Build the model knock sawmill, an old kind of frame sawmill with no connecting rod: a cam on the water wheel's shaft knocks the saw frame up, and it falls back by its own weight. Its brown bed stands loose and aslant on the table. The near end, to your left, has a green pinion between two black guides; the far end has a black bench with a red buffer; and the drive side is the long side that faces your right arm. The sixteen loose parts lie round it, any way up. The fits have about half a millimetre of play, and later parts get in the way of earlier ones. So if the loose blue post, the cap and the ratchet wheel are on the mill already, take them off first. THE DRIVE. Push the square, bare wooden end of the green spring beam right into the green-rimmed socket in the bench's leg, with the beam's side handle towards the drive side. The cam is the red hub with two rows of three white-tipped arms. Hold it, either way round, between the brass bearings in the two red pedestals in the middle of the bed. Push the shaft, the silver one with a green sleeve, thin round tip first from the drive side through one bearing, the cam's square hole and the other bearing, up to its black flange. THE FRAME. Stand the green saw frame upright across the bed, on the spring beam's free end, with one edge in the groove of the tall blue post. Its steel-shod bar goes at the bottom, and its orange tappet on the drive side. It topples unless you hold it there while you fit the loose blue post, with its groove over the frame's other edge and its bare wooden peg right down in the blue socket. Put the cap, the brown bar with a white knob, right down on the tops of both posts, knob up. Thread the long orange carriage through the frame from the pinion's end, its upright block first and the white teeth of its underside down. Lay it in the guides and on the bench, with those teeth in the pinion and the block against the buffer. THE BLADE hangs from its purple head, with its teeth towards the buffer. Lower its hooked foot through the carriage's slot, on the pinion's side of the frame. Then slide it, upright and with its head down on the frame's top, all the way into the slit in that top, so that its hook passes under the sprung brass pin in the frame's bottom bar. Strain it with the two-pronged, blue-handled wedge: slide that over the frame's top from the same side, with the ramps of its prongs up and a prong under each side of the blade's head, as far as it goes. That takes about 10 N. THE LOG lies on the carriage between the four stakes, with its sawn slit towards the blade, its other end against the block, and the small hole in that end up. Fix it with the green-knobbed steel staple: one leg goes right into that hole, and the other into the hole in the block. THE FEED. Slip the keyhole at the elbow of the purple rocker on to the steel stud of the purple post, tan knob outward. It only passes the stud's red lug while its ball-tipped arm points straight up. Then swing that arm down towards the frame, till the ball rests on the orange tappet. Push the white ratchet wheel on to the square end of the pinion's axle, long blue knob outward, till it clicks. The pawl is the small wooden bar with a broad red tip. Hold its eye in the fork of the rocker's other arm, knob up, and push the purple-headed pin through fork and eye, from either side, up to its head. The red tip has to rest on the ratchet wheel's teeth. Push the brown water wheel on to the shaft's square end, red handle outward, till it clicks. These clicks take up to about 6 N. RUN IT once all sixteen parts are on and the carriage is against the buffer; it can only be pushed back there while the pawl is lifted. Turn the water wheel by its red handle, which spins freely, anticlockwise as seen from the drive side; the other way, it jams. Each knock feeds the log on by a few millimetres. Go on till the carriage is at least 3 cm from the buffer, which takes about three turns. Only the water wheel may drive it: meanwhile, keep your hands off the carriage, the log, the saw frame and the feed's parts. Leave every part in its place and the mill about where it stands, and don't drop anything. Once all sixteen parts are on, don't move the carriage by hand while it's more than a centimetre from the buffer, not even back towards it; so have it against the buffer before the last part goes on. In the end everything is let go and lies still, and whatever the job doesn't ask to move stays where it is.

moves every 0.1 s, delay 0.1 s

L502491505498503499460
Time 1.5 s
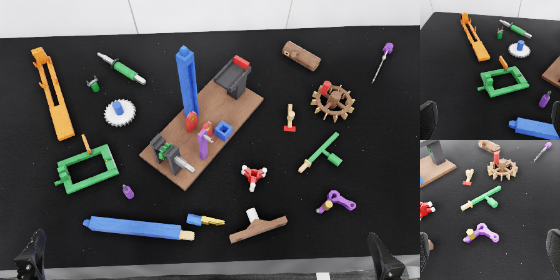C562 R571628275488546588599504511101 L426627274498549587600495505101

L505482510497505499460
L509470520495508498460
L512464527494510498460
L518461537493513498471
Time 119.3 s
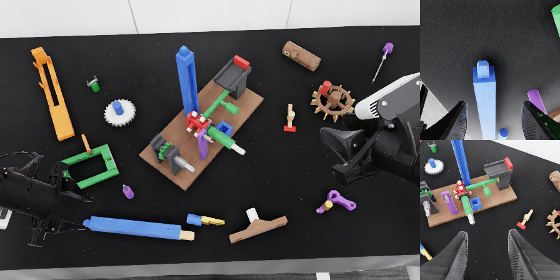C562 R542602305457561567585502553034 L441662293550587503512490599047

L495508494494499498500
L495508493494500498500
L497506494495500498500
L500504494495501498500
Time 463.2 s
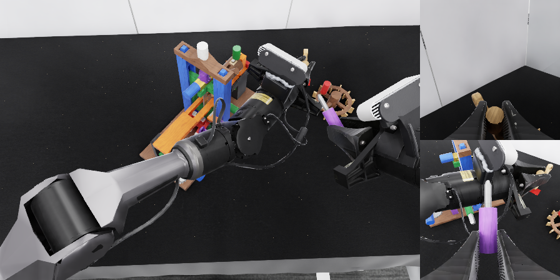C562 R542602304456560567585502553014 L545624353563516576576507435013

L483461501509499494490
L480457500511499493490
L477456498512499493490
L481464498510500494490
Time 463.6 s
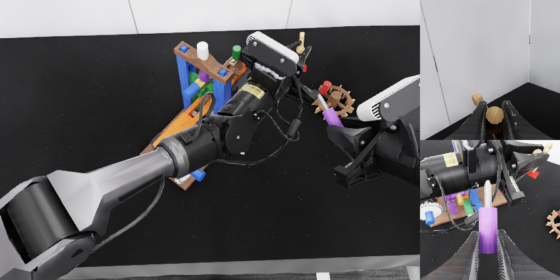C562 R542602304456560567585502553014 L539613352564505577576510436013

L479464495511501494490
L475463492513502494490
L476466491513502494490
R494507504498498498490 L472468486514505494490
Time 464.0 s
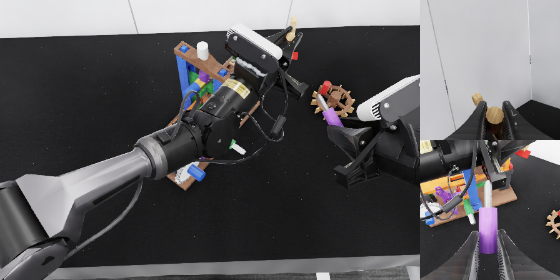C562 R542602304456560567585502553014 L533603350566493575575514435013

R487513507496496497490 L468471482515508495490
R487513507497496497490 L472478484512508496490
R482519510495494495490 L473490482510510500490
R477524512495492494490 L471501479509511503490
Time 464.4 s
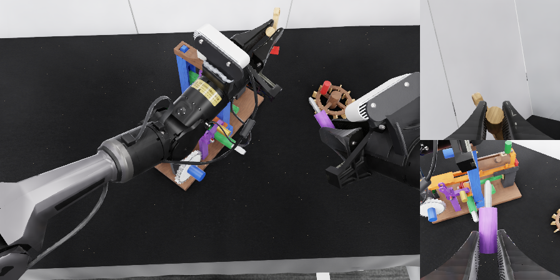C562 R539605305456564563583502556014 L524597345572483568570521432013

R475525512495492494490 L472507478508512504490
R473528511495491494490 L473512477505511505490
R472531510494491494490 L474515476502510505490
R470535510493490493490 L474517475501510506490
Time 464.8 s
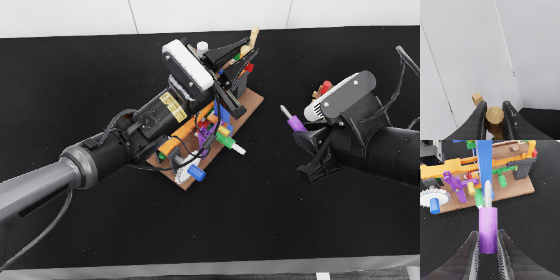C562 R531614308456571554577499564014 L514603338580486558559530425013

R478527507495493495490 L483510482501507503490
R480525504495493495490 L483510480499507503490
R478527503495492495490 L478513478498507504490
R475533503494491494490 L474518474496508505490
